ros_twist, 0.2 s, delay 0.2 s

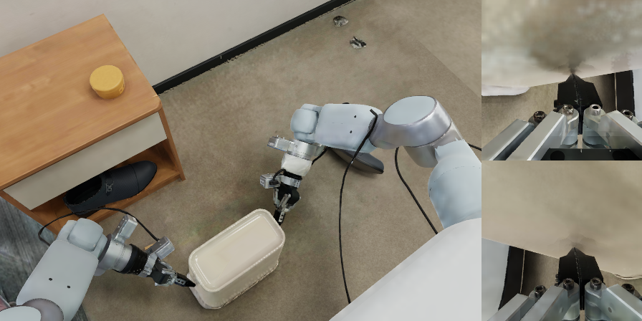R 336 -172 161, -50 69 -52, 71 -2 -71, 0. L 338 85 161, -61 -52 -61, -70 -1 71, 0. Camera 121 86 1202, 37 -26 -89, -56 -83 0

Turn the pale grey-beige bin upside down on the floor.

right_twist: {linear: {x: 0.007, y: -0.015, z: -0.006}, angular: {x: -0.01, y: -0.01, z: -0.01}}
right_gripper: {position: 0.000}
left_twist: {linear: {x: 0.006, y: 0.012, z: -0.001}, angular: {x: 0.00, y: 0.00, z: 0.00}}
left_gripper: {position: 0.000}
